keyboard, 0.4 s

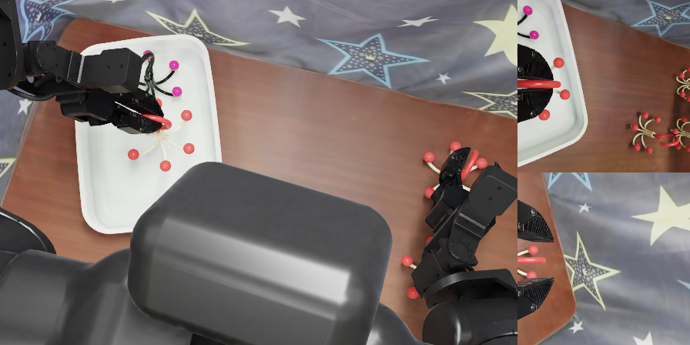R 345 988 237, 43 56 71, 86 0 -51, 41. L -166 959 302, 53 85 -5, -11 1 -99, 8. Camera 1179, 0 98 22, 100 0 0

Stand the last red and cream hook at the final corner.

L> d104 x8
